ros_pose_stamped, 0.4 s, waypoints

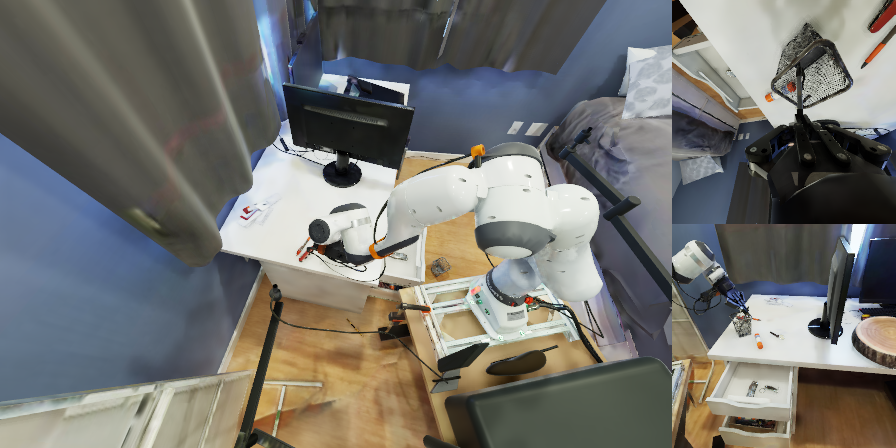R 346 455 151, 51 -37 -78, 57 82 -2, 10. Camera -216 602 1046, 54 -10 -84, -18 -98 0
pose: {position: {x: 0.3464, y: 0.4550, z: 0.1510}, orientation: {x: 0.277, y: 0.902, z: -0.108, w: 0.315}}
gripper: {position: 0.0103}

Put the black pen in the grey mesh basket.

pose: {position: {x: 0.3388, y: 0.4772, z: 0.1306}, orientation: {x: 0.259, y: 0.902, z: -0.097, w: 0.330}}
gripper: {position: 0.0000}
